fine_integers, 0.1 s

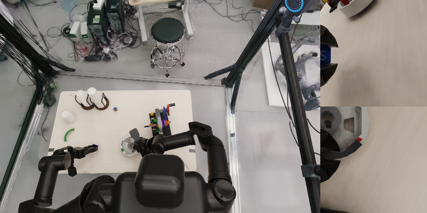R 319 147 18, 42 26 -87, 52 -86 0, 14. L 271 430 29, 39 -56 -73, 23 83 -51, 27. Camera 48 -5 1288, 38 0 -93, 0 -100 -1
31898,14660,1759,-28031,-7776,-7422,1407,27140,43046,2896,1508,25564,-7952,2654

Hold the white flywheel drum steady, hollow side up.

31898,14660,1759,-28044,-7765,-7444,0,25754,41460,3034,8602,23361,-6375,0
